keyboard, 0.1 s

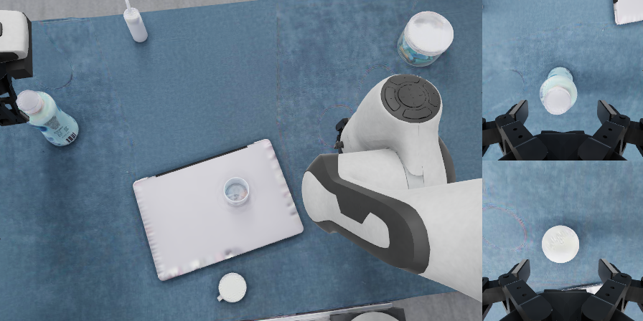R 196 797 215, -1 100 0, 14 1 -99, 85. L -380 695 321, 0 100 0, 15 0 -99, 85. Camera 900, 0 96 28, 100 0 0

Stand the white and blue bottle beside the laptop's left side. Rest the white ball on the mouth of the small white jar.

R> d2 w1 L> a1 w1
